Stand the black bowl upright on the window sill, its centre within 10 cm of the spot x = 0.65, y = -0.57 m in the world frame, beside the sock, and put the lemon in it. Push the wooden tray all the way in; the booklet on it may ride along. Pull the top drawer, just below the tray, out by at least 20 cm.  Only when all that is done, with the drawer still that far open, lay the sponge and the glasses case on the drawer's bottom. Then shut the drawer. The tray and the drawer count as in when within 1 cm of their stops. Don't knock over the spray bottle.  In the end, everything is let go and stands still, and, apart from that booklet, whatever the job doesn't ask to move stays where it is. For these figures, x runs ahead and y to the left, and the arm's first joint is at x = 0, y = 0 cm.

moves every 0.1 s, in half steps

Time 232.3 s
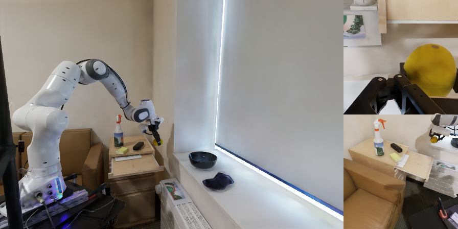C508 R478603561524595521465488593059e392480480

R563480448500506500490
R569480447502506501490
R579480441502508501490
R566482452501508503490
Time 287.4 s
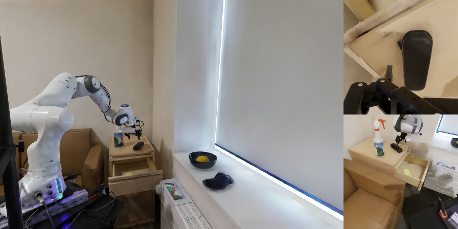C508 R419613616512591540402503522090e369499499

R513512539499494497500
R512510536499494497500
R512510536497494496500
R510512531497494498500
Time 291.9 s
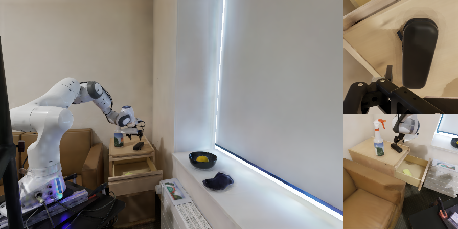C508 R420617624512591540402505517090e371507503

R518584563
R520578559
R518566554
R515556547
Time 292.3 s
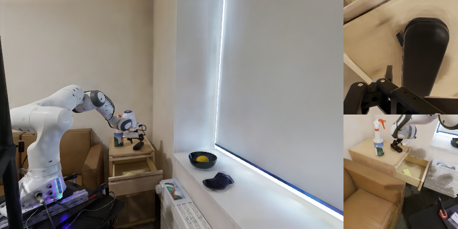C508 R421628630512591540401506516090e373521506

R512546541
R510540535
R510536531
R510534526
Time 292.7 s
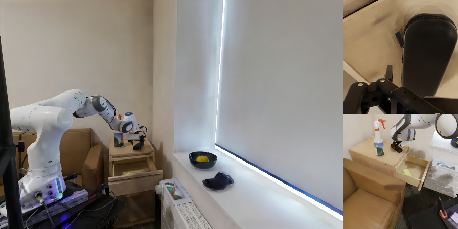C508 R422632633512591540401506515090e375529506

R510528524
R509528521
R508528518
R508526518
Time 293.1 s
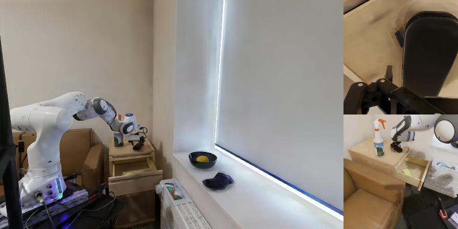C508 R422634634511591541401506515090e376533506

R507524516
R508522514
R508520511
R506518510
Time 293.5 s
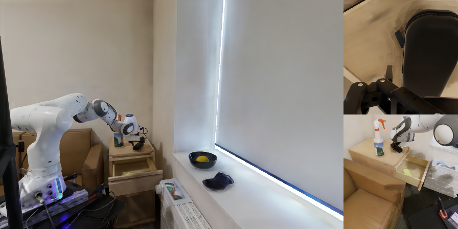C508 R423635635511591541401506515090e377535506

R507516508
R505514507
R506508510
R501498514
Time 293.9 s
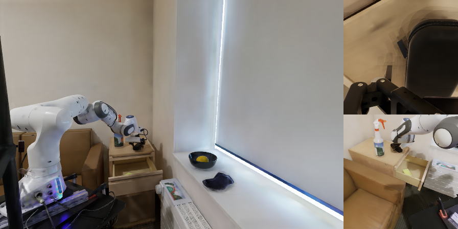C508 R424638634511591539401505516090e378538506

R498490515
R497486514
R498488508
R499492502
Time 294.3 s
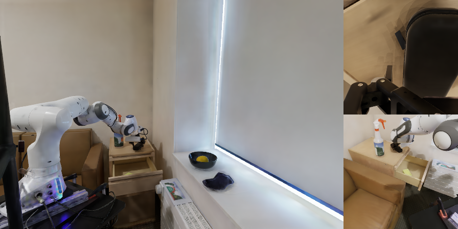C508 R423637636511590541401505516090e378540506

R501498498
R502502497
R500502496
hold
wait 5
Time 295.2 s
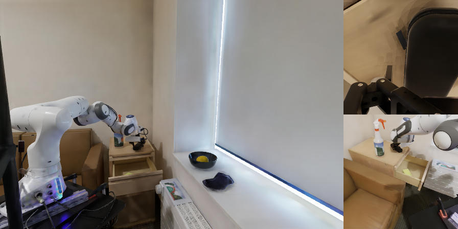C508 R424637636511591541401505516090e378540506

R498500499500500500460
R498498499500500500460
R497498501500500500460
R497496501500500500460
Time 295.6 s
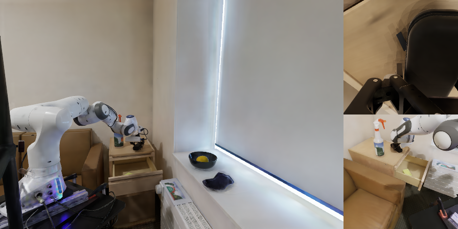C508 R424637636511591541401505516063e378540506

R497496501500500500460
R497498501500500500460
R498498499500500500460
R500498500500500500460
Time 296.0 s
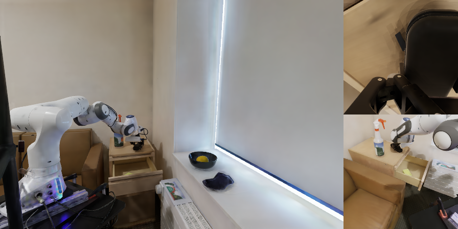C508 R423637636511591541401505516060e378539506

R500498500
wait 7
R502470485500504500490
R502444467500510500490
R508446440500522500490
R513456416499534502490
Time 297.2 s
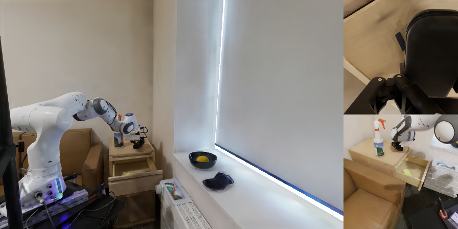C508 R425632633514590541403506522060e375531506

R512476413499534502490
R515490403499538502490
R518496398499542502490
R517496411502538501490
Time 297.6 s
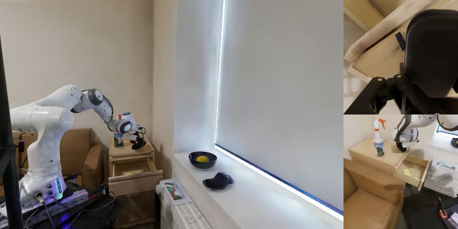C508 R428631620521591536408506539060e369519506

R518494410502540501490
R518490410502542501490
R518490423502538501490
R518488423504538500490
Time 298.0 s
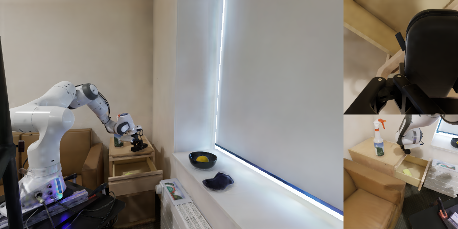C508 R430631609527591531416507554060e364513505

R520490419504542500490
R516490431504536500490
R518490427504538500490
R519490426505540498490
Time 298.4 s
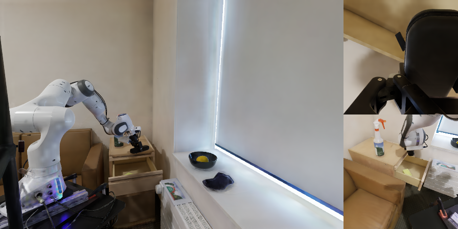C508 R434631595533591524430507571060e357508503

R516488438505534498490
R516488434505536498490
R517488432505540498490
R516490443505534498490
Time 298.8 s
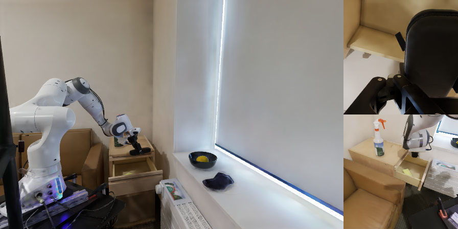C508 R437631582538591517446508584060e352506502

R516492438504536500490e471490491
R515494435506540501490
R513494448506534501490
R509508450503538502490
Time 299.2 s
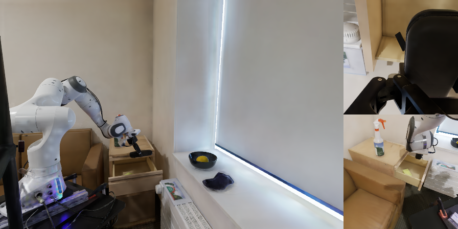C508 R441631570542590510463507593060e348506501

R507522454503544502490
R505548475503542502490
R507574495504538497490
R509588512504532497490
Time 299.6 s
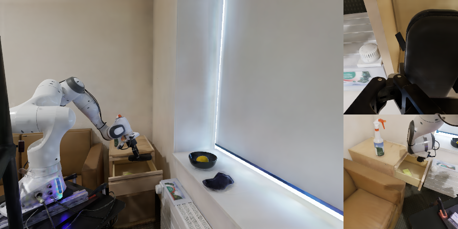C508 R440635562540591502482506598060e345507501

R511602525503522495490
R510610535503514495490
R508616539504508497490
R505600540504504500490e525594521
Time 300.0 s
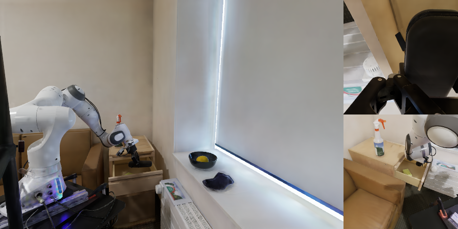C508 R441649560543590496493508599060e344520504

R508602539
R510604540506500501490
R509612542506500501490
R509596542506498501490
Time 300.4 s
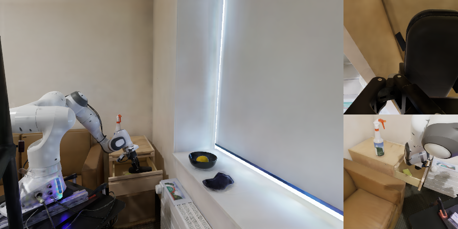C508 R441661560543590494494509599060e346529505

R508596539509498500490
R506590538509498500490
R505586537508498502490
R504570534508498502490e539556504
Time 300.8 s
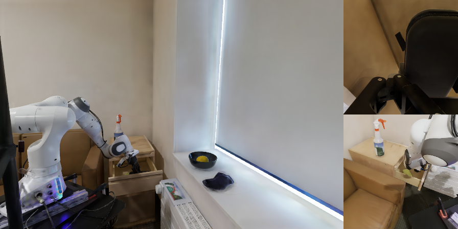C508 R441669561543590494495509599059e348537506

R504564534508498502490e540550502
R503558531508496502490
R503552531505496503490
R504544530505496503490
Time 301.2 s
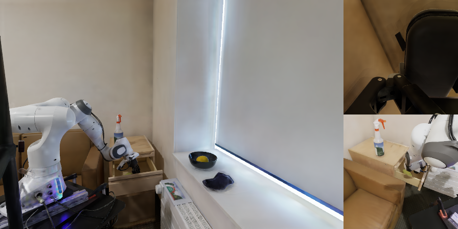C508 R441675562543590495495508600059e351541506

R502542529506498501490
R502544526
R502546526
R502548524e537534500
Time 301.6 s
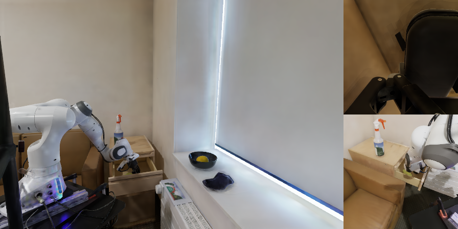C508 R441677562543590495495507600059e352543506

R502548524503496502490e538532501
R502542524505496503490
R502534524505496503490
R502528524505498503490
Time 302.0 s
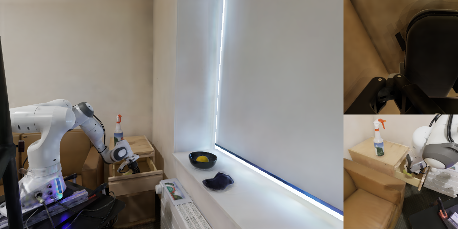C508 R442679562543590495495508600059e354544506

R500526525505498503490
R499526522505498503490
R499526522
R500524521
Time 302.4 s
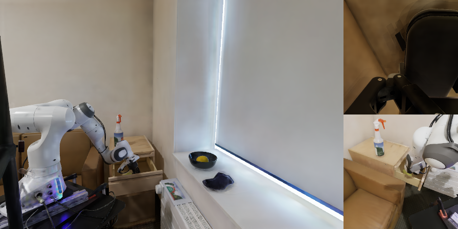C508 R442681563542590496495507600059e355544506

R501518519
R501510514
R499502511
R497498505
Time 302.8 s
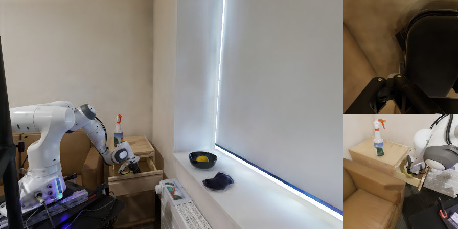C508 R442683565542591498494505600060e357547506

R497498501
R497498496
R498498495
R498498495
R498498495
R498498495
R498498495
R498498495
R498498495
R498498495
R498498495
R498498495
R498498495
R498498495
R498498495498500499514
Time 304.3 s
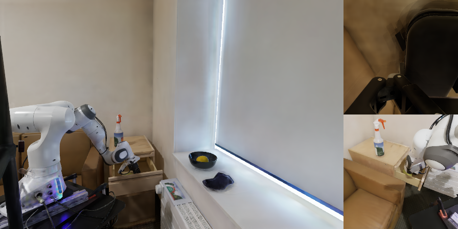C508 R442683565542591498494505600059e357547506

R499498497498500499513
R498498499498500499513
R499496502500500500507
R500496504
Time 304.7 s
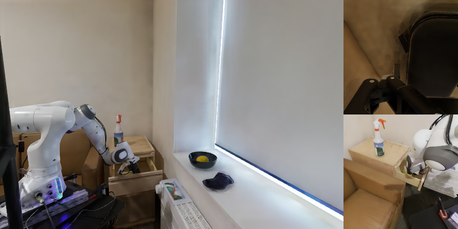C508 R441683564542591498494506600073e356547506

R502496505
R502496505
R502496505
R502496505
R501498503
hold
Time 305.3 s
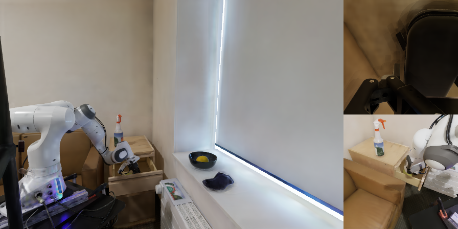C508 R442682565542591498494505600073e356546506

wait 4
R496468500497496501500
R488432500496492503500
R487390499493478505500
R484360496488466509500
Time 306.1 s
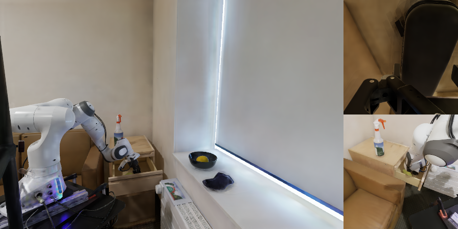C508 R442675566542591499489507599073e356539506

R488356489485456515500
R491364483482452515500
R494390474483448518500
R493414467485446519500
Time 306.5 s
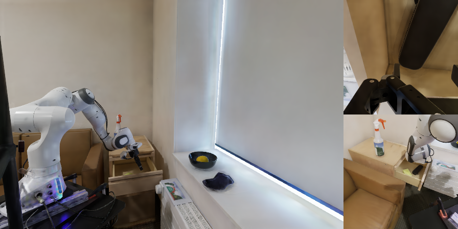C508 R443656566538592500466514593073e358520506

R496436459487444520500
R498448458490444517500
R500458454494442515500
R501464453495442513500
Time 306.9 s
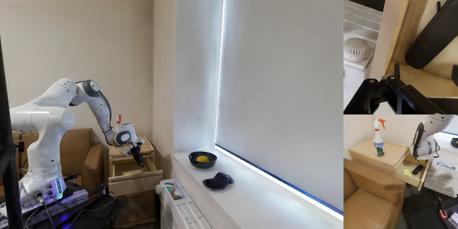C508 R444649559530595502441517579073e368507502

R503472449496442511500
R507476447496442511500
R509480443499442511500
R510484441499442511500
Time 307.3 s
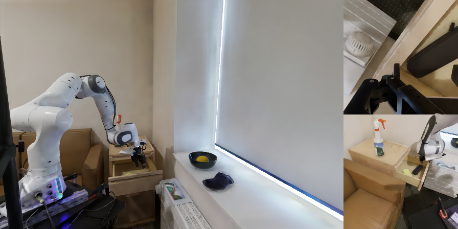C508 R445648551522597505421515559073e380498497

R513484441499442511500
R513484439500442509500
R514484442500442509500
R514486442500444509500
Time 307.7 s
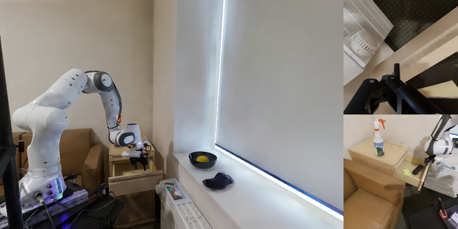C508 R447648541514599507407511534073e393492489

R514488442500444509500
R517488441501444507500
R512488458502460505500
R512492463502462505500
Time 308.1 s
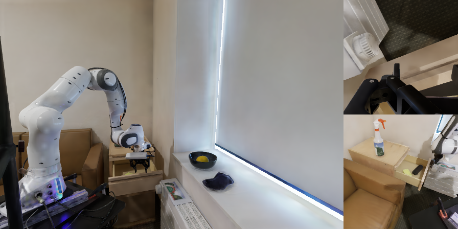C508 R449647533508599508401507512073e403489482

R508496470502462505500
R507500472502464505500
R507506474502470505500
R508510482501476503500
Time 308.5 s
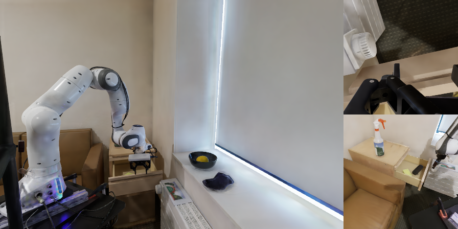C508 R449648528503600509400504493073e409489476

R507512488501480503500
R504516493501482503500
R505520496503482504500
R507526495503482504500
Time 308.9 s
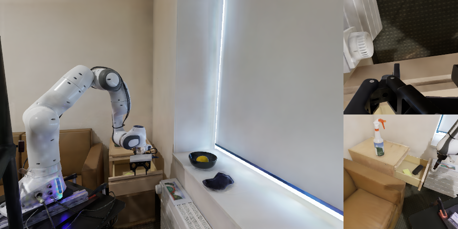C508 R449649526501600509401502484073e411489475

R510526494503484504500
R512522500502490501500
R511518504502494501500
R511514509
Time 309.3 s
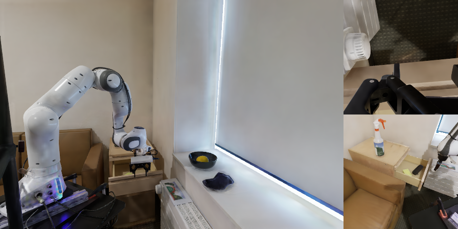C508 R449650524500600508402501480073e413490474

R512512511
R513512510
R514510508
R510510506
